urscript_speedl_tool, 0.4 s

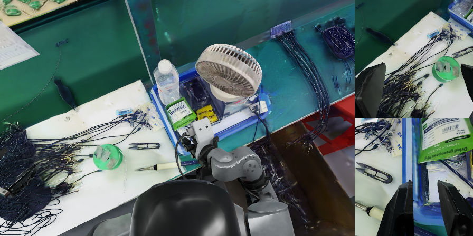R 30 635 98, -47 73 49, 87 30 39, 25. L -343 464 24, 31 61 73, 93 -3 -38, 80. Camera 720, 0 97 25, 100 0 0

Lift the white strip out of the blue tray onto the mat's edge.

speedl(in_tool([-0.004, -0.013, 0.013, -0.05, -0.04, -0.05]), a=5) # right
rq_move(184) # right
speedl(in_tool([0.000, 0.000, 0.000, 0.00, 0.00, 0.00]), a=5) # left
rq_move(0) # left
